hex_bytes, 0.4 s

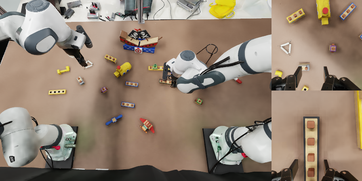R 236 924 366, 1 100 -1, 18 1 98, 55. L -327 652 396, 0 100 0, 54 0 -84, 49. Camera 946, -4 95 32, 100 4 0

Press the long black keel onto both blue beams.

80480282D8008008005EB800800800800800800723
